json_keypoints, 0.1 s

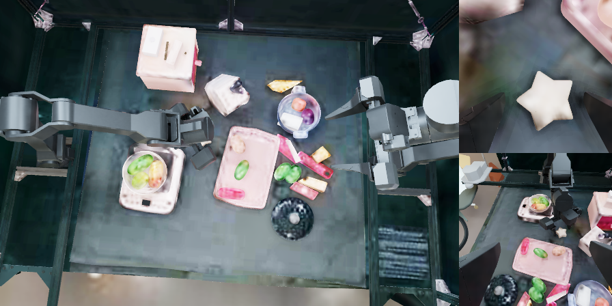R -19 -213 364, -8 82 -56, 100 9 -1, 86. L 66 62 19, 21 -33 -92, -84 -54 0, 74. Camera -157 -26 925, 19 0 -98, 3 -100 0
{"right": {"points": [-10.1, -311.6, 431.8, -72.2, -217.6, 364.8, 33.2, -208.4, 363.5]}, "left": {"points": [41.3, 102.0, 128.9, 26.8, 36.6, 18.7, 106.2, 87.5, 18.4]}}

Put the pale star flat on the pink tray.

{"right": {"points": [-10.1, -311.8, 431.8, -72.2, -217.6, 364.9, 33.4, -208.5, 363.5]}, "left": {"points": [40.6, 101.8, 127.1, 26.1, 36.8, 16.7, 105.5, 87.7, 16.6]}}
